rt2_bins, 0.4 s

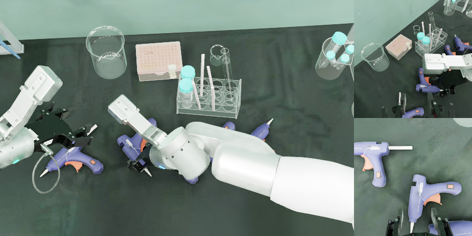R 472 149 56, 35 37 -86, 74 -68 0, 51. L 467 261 248, 57 -51 -64, -68 -74 -1, 41. Camera 68 78 1071, 44 -1 -90, -2 -100 0

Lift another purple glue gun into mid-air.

0 128 128 128 128 128 128 72 128 128 128 128 128 128 110
